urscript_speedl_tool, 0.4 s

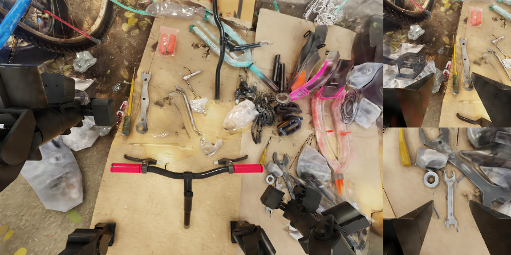R 340 591 -104, 15 95 27, 86 1 -51, 58. L -253 415 165, 1 80 59, 100 -1 0, 59. Camera 637, 4 97 24, 100 -4 0

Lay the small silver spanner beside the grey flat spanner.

speedl(in_tool([0.000, 0.000, 0.000, 0.00, 0.00, 0.00]), a=5) # right
rq_move(84) # right
speedl(in_tool([0.032, -0.021, -0.140, 0.01, 0.51, 0.03]), a=5) # left
rq_move(82) # left
